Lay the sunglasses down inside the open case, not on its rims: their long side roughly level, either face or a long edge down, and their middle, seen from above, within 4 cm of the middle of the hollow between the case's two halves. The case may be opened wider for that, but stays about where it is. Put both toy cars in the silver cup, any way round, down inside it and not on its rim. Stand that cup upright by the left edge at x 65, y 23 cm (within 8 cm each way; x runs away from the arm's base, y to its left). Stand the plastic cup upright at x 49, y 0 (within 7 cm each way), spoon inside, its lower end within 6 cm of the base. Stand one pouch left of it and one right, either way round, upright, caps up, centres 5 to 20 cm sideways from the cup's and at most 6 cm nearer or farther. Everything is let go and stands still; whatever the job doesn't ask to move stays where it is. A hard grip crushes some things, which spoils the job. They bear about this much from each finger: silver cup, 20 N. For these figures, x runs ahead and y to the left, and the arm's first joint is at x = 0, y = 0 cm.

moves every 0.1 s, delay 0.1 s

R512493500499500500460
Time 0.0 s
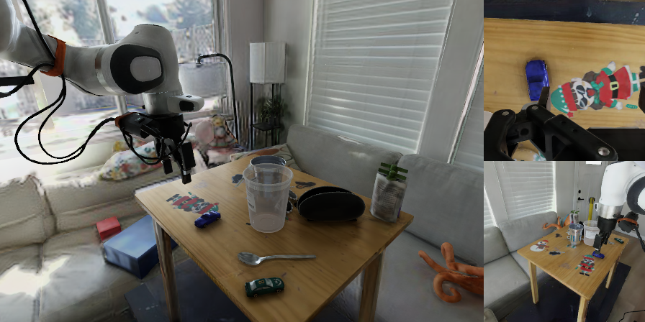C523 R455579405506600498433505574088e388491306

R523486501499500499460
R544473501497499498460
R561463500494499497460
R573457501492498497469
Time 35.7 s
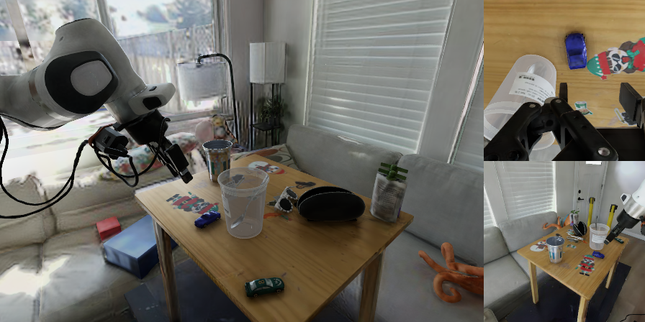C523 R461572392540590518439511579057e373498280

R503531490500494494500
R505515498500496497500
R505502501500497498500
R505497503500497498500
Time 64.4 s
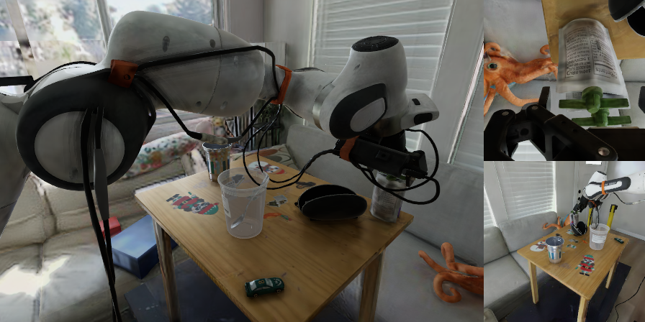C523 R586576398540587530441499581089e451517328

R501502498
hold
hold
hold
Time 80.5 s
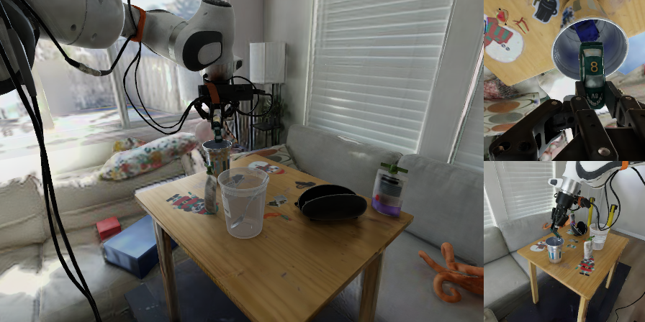C523 R476558459492592539402500478026e414497334

R498499502
hold
hold
hold
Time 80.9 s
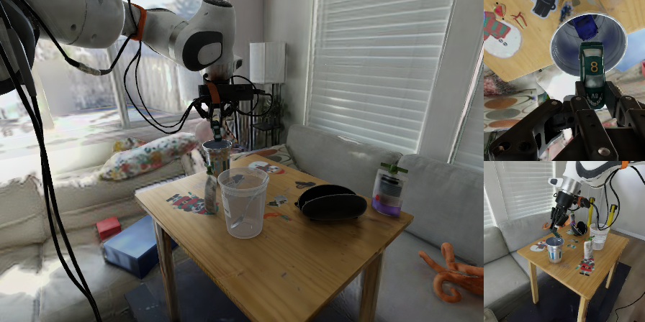C523 R475557460490591541403500477026e414497334

hold
R499512501
R500524501
R500539501
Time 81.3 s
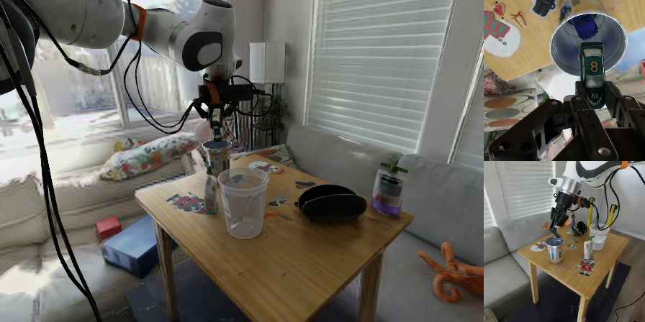C523 R475558460490591541403500477026e414497334

R500549500
R499550499
R498547499
R498536498
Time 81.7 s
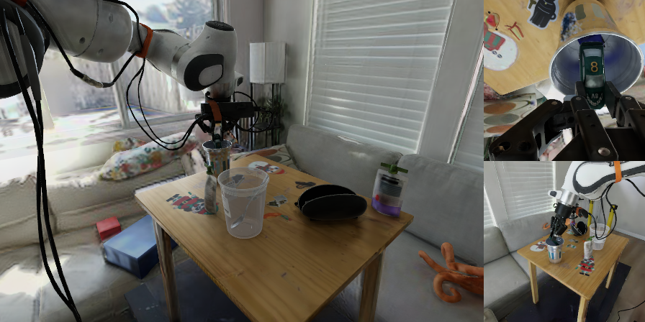C523 R476570461490591541403500477026e415498336

R497527498
R497515498
R497507498
R497503499
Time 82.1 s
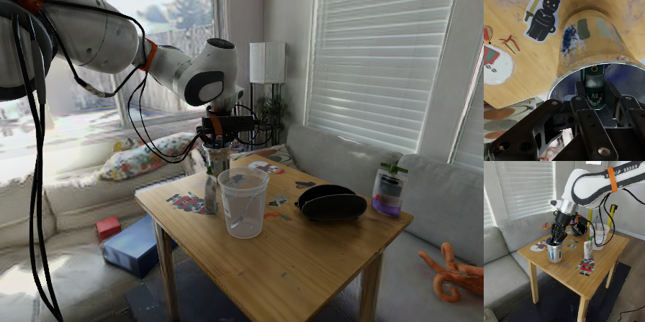C523 R476578461490591540403500477026e415499337

R497502499
R497502498
R497502498
R498500498
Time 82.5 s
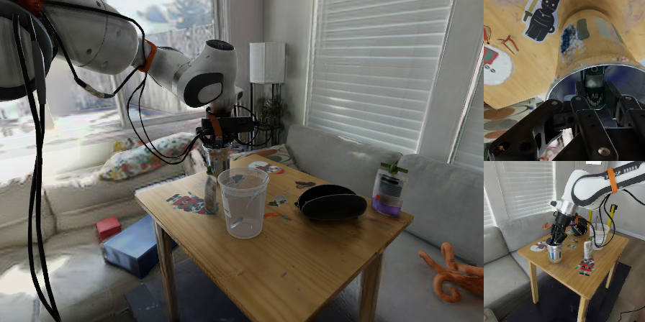C523 R475579461490591541403500477026e415499337

R499499497
R500498497
R501498497
R501498498
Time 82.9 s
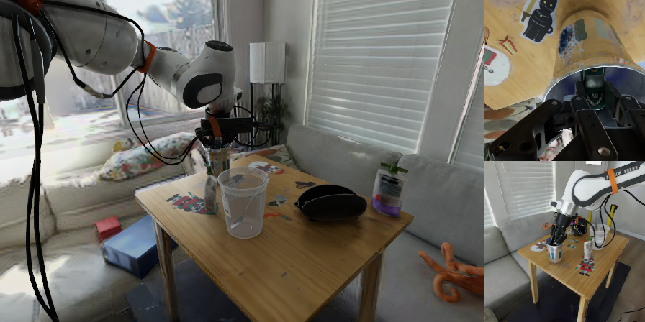C523 R475579461490591541403500477026e415499337

hold
hold
hold
hold
R500501500500500501514
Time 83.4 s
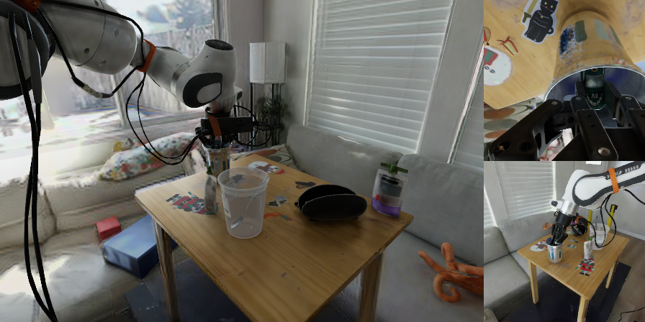C523 R475579460491591541403500477026e415498336

R500501500500500501507
R500500500500500500507
hold
R500489498
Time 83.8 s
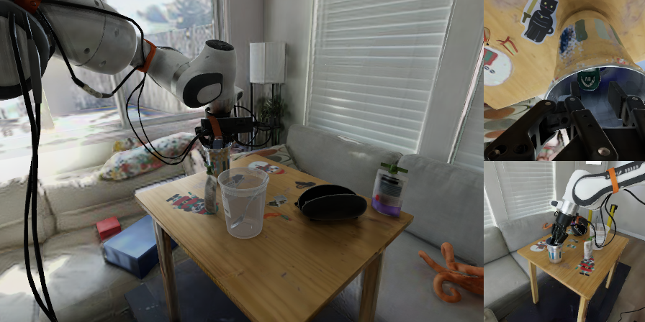C523 R475579460490591541403500477034e415498336

R501478496
R511459488500503500500
R520444480500506501500
R543449468499512501500
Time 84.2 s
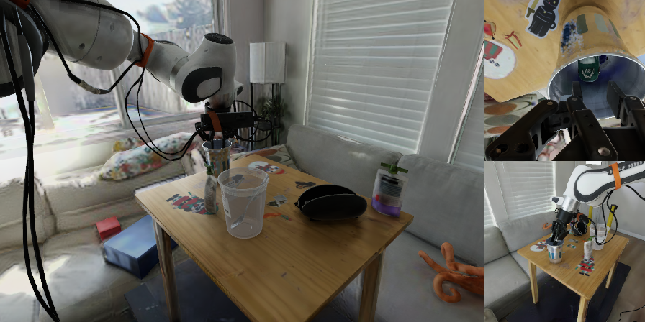C523 R477573459491590543403501478032e414498334

R562459460499517502500
R575474455499521502500
R580483454499524502500
R580488456499526502500
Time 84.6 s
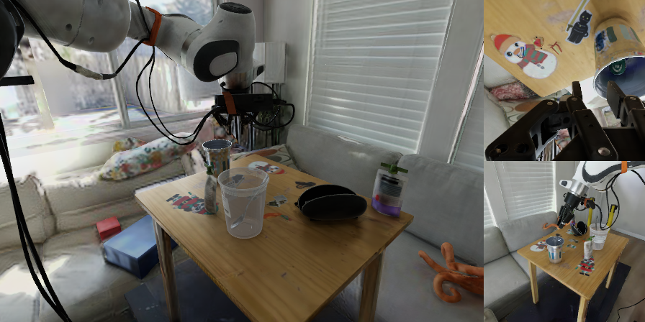C523 R495559447499589546400502493032e414496329

R579488459499528502500
R581489461500529502500
R584491462500530501500
R587494462500531500500
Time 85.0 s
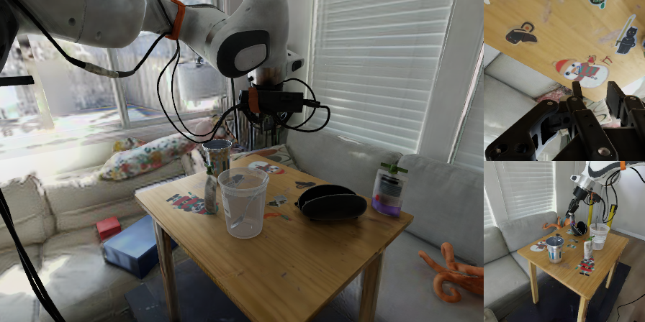C523 R518555432509588546402499520032e418496327

R590496463499532499500
R591498464499531499500
R592499464499530498500
R593501464500529498500
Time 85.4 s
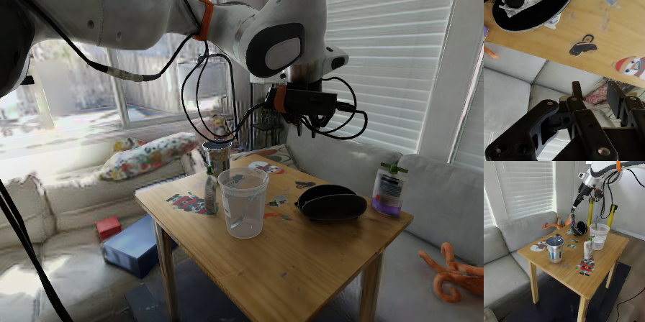C523 R541553418522588543412498548032e424499328

R594503464499528498500
R594504464499525498500
R595505464499523498500
R578516477498517498500
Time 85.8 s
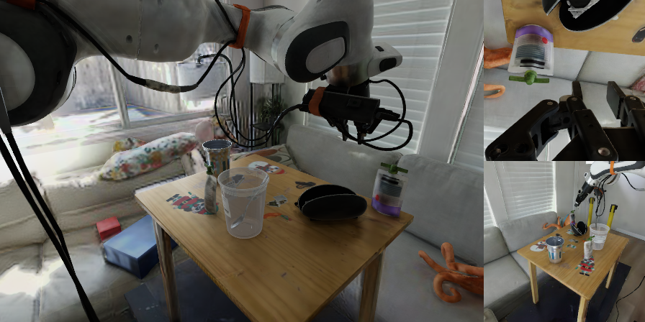C523 R566552404533586538428498569032e435505331

R560526490498512499500
R536524503497507501500
R520515509498505501500
R511505509498503500500
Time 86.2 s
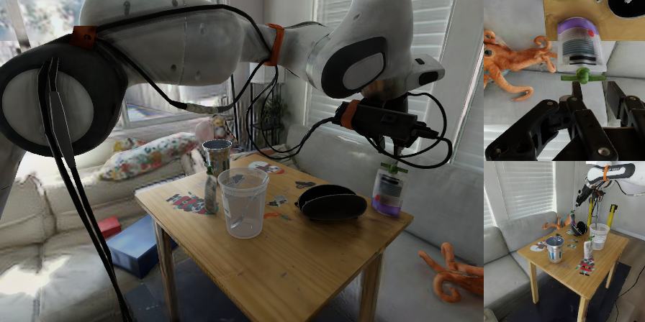C523 R582558398538586534436499576032e445514333

R506500506498503500500
R504499504498502501500
R503501503498502501500
R503503502497502501500
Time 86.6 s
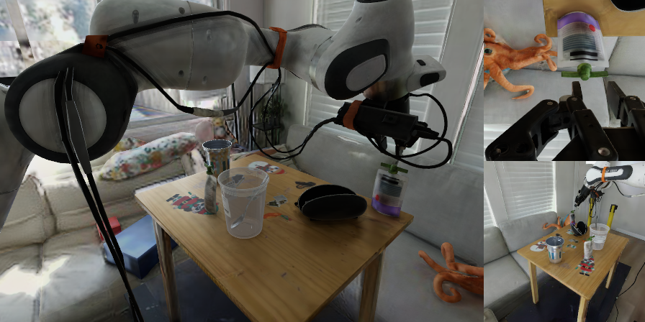C523 R584558399539586534436498577032e447516334

R503504501497502500500
R502503501
hold
hold
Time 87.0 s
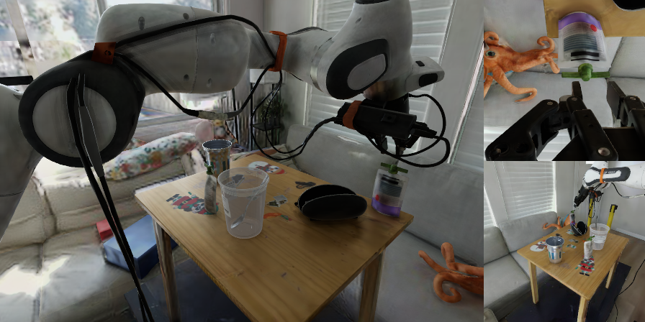C523 R585559400539587531438500578032e448518336

R499498498
R499499498
R498499498
R498500499
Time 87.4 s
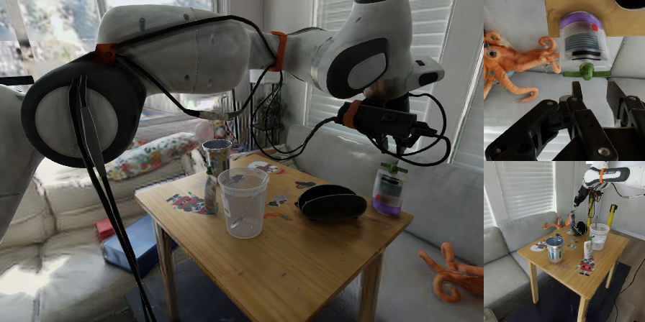C523 R585559400539587531438500578032e448518336

R498500499
R498500499
R498500499
R498500499
R498500499501499500540
R498500499501499500540
R503514504501499500540
R509528509501499500540
